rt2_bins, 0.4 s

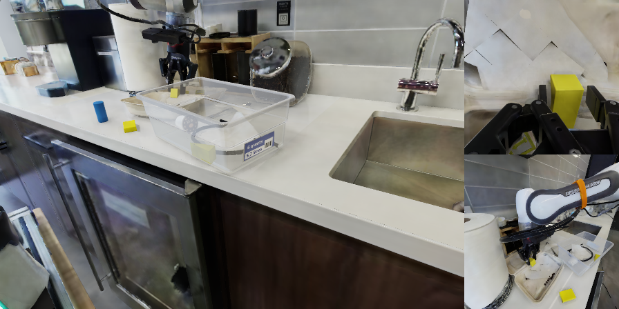R 577 331 58, -21 6 -98, -29 95 12, 47. Camera 79 -456 273, 60 65 -46, 71 -70 -6

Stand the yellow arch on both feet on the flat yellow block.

0 128 128 128 128 128 128 118
